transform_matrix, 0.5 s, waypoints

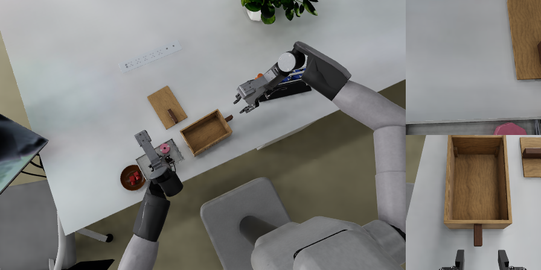R 520 -94 169, -6 60 -80, 99 10 0, 36. L 471 272 99, 43 5 -90, 11 -99 -1, 10. Camera 283 172 1120, 20 -9 -98, -41 -91 0
right matrix: -0.083 0.995 -0.061 0.520 0.796 0.104 0.596 -0.094 0.599 0.001 -0.801 0.169; gripper: 0.036
left matrix: 0.897 0.113 0.428 0.471 0.100 -0.994 0.054 0.272 0.431 -0.006 -0.902 0.099; gripper: 0.010

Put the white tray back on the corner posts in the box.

right gripper: 0.038
left matrix: 0.893 0.107 0.437 0.500 0.096 -0.994 0.047 0.069 0.440 0.000 -0.898 0.128; gripper: 0.000
